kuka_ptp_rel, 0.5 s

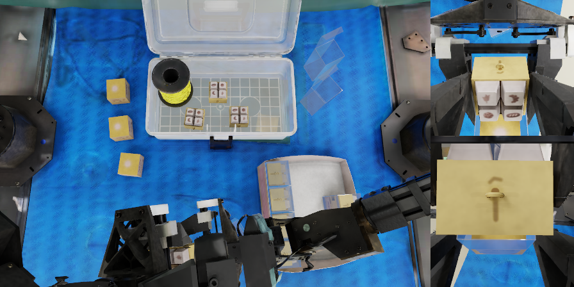R joints 28 21 20 28 -44 -21, -216 83 216, -15 99 0, 99 15 2, 50. L joints -33 9 -15 16 78 -43, -210 45 285, 6 -40 -91, -99 -15 0, 41. Camera -138 10 678, 20 0 -98, 1 -100 0

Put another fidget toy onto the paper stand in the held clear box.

R: PTP_REL {A1 0.01, A2 0.00, A3 0.00, A4 0.02, A5 0.05, A6 -0.01}
R: GRIP(39.6)
L: PTP_REL {A1 -1.65, A2 -2.06, A3 6.59, A4 1.92, A5 -4.31, A6 -3.22}
L: GRIP(30.4)
